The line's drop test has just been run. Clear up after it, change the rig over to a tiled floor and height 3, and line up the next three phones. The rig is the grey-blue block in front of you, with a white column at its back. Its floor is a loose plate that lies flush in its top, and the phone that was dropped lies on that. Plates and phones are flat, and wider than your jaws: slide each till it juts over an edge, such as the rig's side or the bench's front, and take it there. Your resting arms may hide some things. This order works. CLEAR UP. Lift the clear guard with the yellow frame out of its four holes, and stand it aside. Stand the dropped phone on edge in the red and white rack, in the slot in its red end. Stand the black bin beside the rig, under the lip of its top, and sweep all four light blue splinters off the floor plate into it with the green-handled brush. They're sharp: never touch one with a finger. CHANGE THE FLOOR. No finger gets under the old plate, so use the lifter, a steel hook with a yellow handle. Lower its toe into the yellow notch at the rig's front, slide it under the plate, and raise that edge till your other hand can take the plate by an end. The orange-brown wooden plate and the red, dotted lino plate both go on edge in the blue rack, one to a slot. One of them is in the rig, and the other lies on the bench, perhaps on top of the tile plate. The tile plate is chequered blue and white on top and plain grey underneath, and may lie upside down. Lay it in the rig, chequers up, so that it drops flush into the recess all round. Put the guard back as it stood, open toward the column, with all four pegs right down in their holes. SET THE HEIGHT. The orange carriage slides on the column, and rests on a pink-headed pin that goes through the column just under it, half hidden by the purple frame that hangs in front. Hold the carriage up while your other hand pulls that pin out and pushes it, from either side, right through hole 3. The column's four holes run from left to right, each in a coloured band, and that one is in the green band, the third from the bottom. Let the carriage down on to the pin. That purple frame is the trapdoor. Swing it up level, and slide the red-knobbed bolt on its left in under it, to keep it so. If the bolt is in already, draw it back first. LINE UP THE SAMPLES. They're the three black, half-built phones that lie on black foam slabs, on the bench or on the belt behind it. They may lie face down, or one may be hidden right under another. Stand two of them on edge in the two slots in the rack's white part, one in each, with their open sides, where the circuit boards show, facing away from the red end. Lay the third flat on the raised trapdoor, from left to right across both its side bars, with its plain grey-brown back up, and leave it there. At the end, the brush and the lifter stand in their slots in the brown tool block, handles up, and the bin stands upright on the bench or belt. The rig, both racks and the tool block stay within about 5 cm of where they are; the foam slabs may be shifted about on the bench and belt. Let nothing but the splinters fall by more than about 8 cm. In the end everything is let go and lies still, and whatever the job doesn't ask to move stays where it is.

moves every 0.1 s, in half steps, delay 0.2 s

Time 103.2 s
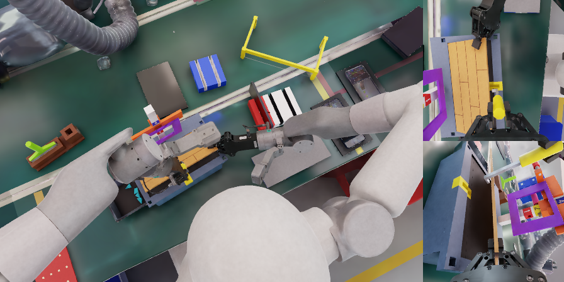C573 R500732313403522492477410538005e613654314 L484706290525596516552500415016e421615223

L522426542
L527418560
L526420561
L526420561
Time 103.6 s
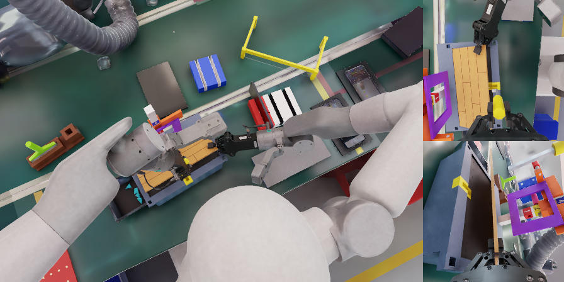C573 R500732313403522492477410538005e613654314 L487694293525596515552499415016e425611221

L528420561
L528420561
L527420560e567472531
L516452537e546480516
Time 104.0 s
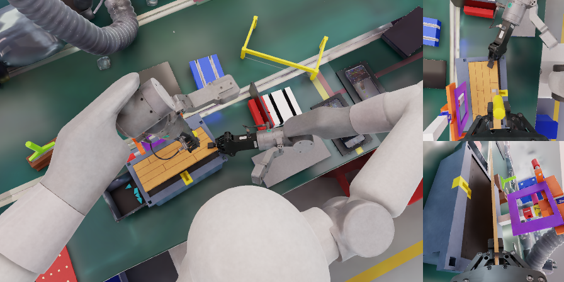C573 R500732313403521492477410538005e613654314 L492677305525596515552500415016e434606228

L502484514
hold
hold
L491500509501498498490e493506505
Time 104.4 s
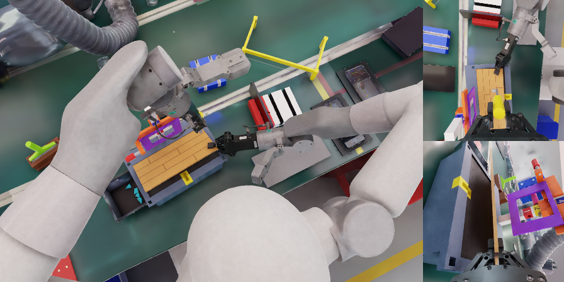C573 R500732313403521492477410538005e613654314 L495669311525595516552500415016e441603231

L469496536504496495490e475520515
L436494571510490489490e451540527
L397502597512484484490e431562533
L349524609512474484490e416584535
L303556607508466484490e411604532
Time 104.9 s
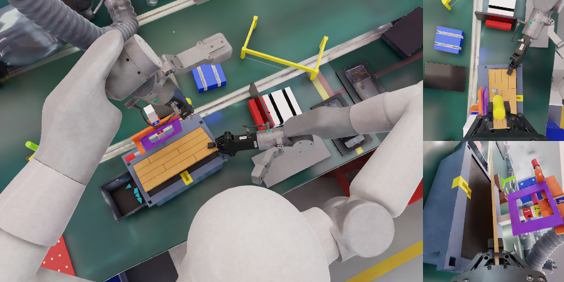C573 R500732313403521492477410538005e613654314 L485668321528593523556503417016e435608234

L267596586502458487490e413616522
L242634550495452493490e421622511
L237664505487450498490e431620495
L252676461483454503490e445610484
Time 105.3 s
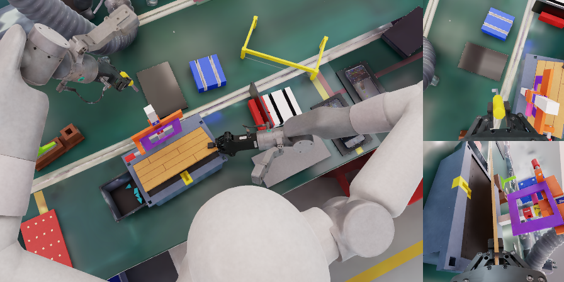C573 R500732313403521492477410538005e613653314 L443681340526590535575504434016e419628239

L291666431480460504490e458592477
L344632424481468502490e470570479
L409582445488482503490e485544486
L467534477496492500490e495518493
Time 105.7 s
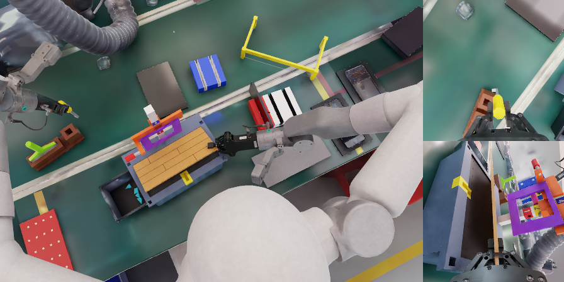C573 R500732313403521492477410538005e613653314 L395713333512594531592501460016e408647237

L497508496
hold
hold
hold
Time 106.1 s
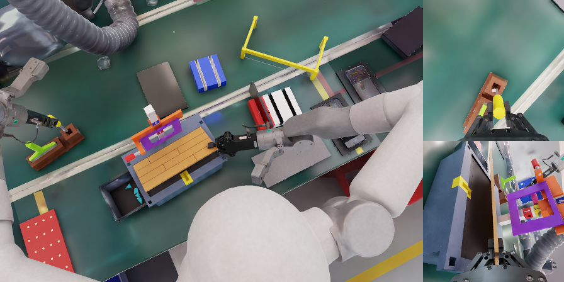C573 R500732313403521492477410538005e613653314 L387720328510596528594500465016e407652236

L502504505500492500490e498504499
L504510511503474499490e495512493
L508518506501464498490e491520487
L508518493496472498490e493518488
L507510495498488499490e496508494
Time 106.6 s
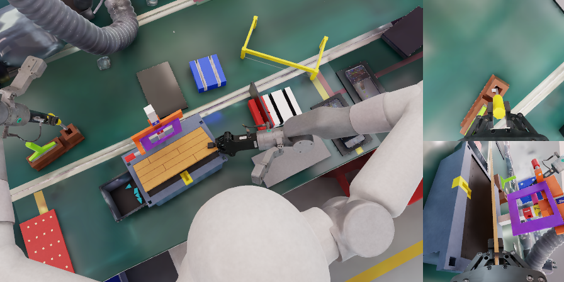C573 R500732313403521492477410538005e613653314 L387721329506595530597501478016e406653235

hold
hold
hold
hold
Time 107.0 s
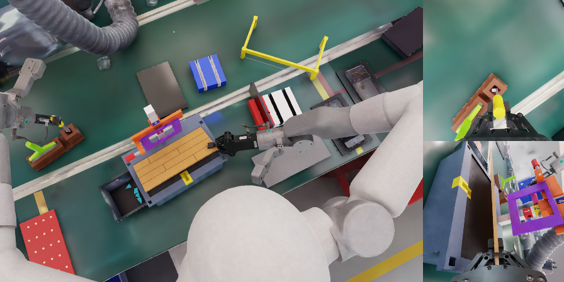C573 R500732313403521492477410538005e613653314 L388722329504595530599500486016e405655234

L499504497
L501508498
L500510500
L502510501
L502508501e503488504
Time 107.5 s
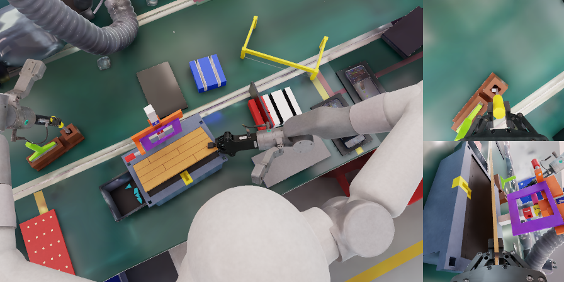C573 R500732313403521492477410538005e613653314 L388723328504596529599500486016e405655234

L502508501e503486504
L496506500
L501506503
L501508503
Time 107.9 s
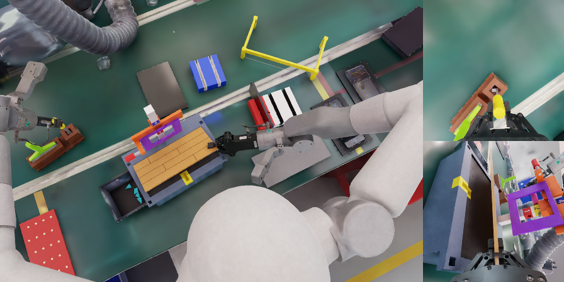C573 R500732313403521492477410538005e613653314 L388725328504596529599500487016e406654234

L502510501
L502510501
L502508501e504488506
L502508501e504486506
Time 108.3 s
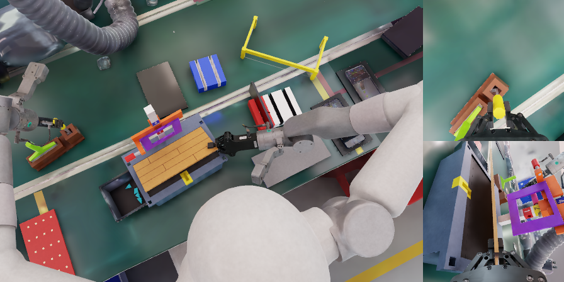C573 R500732313403521492477410538005e613653314 L388727328504596529599500486016e406654234

L496506500
L501506503
L503508504
L502510501
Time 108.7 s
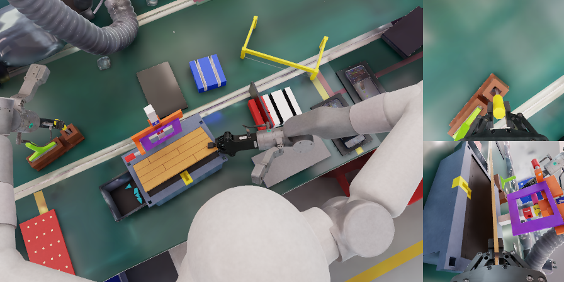C573 R500732313403521492477410538005e613653314 L388728328504596529599500486016e406653234

L502510501
L501508503e504490506
L501508503e505488507
L496506500
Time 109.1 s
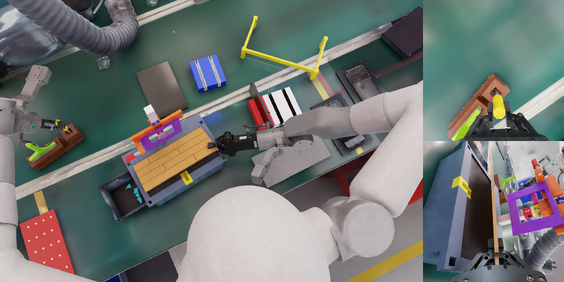C573 R500732313403521492477410538005e613653314 L388731328504596529599500486016e406654234

L499506502
L501508503
L502510501
L502510501
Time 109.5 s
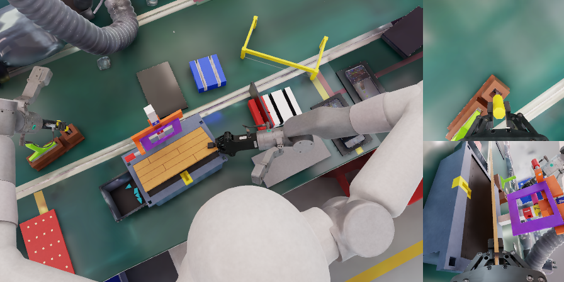C573 R500732313403521492477410538005e613653314 L388732328504596529599500486016e406653235

L502508501e504492506
L501508503e505490507
L497506501
L497504501
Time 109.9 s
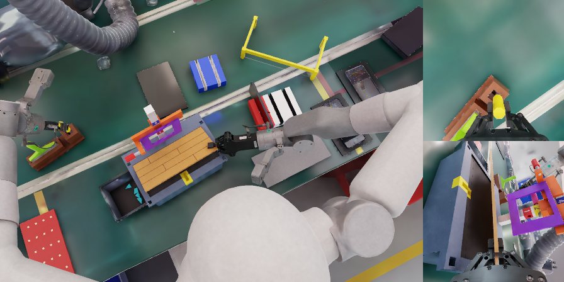C573 R500732313403521492477410538005e613653314 L388734328505595529599499486016e406653235

L500500500
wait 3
L500500500500500500525
L500500500500500500525
L500500500500500500521
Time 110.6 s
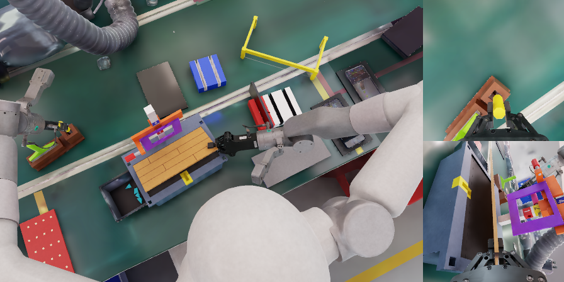C573 R500732313403521492477410538005e613653314 L388734328504595530599500486017e407652236

L500500500500500500506
hold
hold
hold
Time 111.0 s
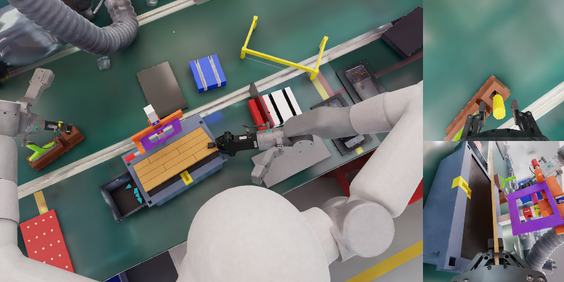C573 R500732313403521492477410538005e613653314 L388734328504595529599500486039e407651236

L499464497
L499426493
L495414497
L496428500
L496436500
L497434501
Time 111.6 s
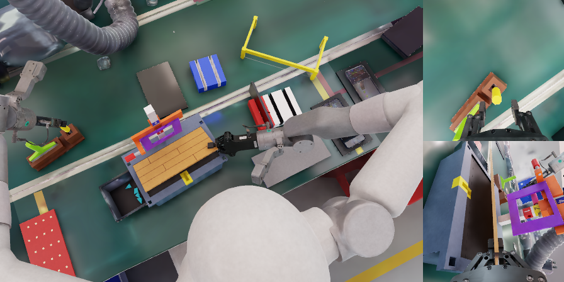C573 R500732313403521492477410538005e613653314 L388722327505596529599499486039e407646234

L496460503e511468501
L496486503e508480502
L495498497
L496498500
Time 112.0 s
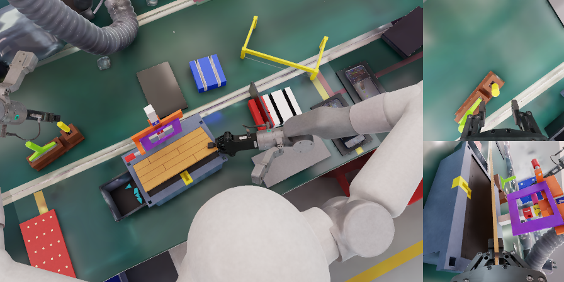C573 R500732313403521492477410538005e613653314 L388713327505595529599499486039e409641234

hold
hold
hold
hold
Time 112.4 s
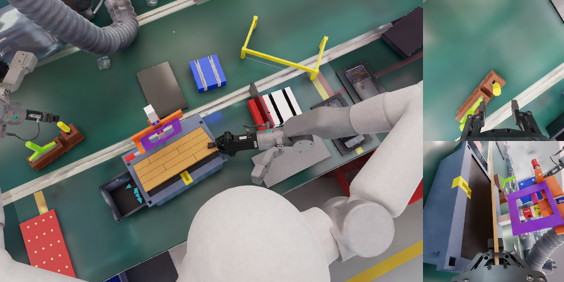C573 R500732313403521492477410538005e613653314 L388713327504596529599500486039e409640234

R500496500
R500492500
R502486496
R504482493e535508473
R517468493e559510451
R530456497
